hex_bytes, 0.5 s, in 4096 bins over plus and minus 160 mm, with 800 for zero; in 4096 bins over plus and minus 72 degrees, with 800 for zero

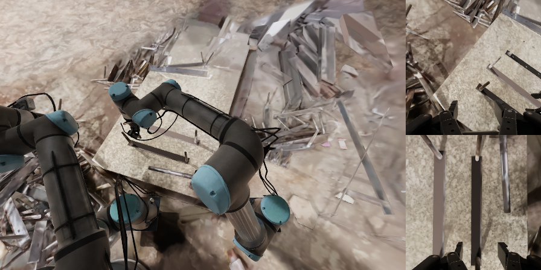R -330 788 466, -6 100 2, -32 0 -95, 57. L -566 621 388, 8 91 41, 93 -21 29, 59. Camera 1077, -2 87 49, 100 2 0

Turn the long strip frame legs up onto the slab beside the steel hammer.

done
